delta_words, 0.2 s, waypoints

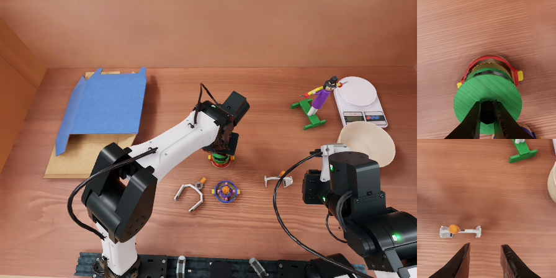R 236 547 168, 5 78 63, 100 -3 -4, 28. L 9 660 294, 5 98 17, 96 0 -27, 12. Camera 752, -4 90 44, 100 4 0

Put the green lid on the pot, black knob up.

R left 6 up 5 near 2 tipaway 1 ccw 1 tipleft 2 close 1 L down 19 tipnear 2 cw 1 tipleft 1 close 12
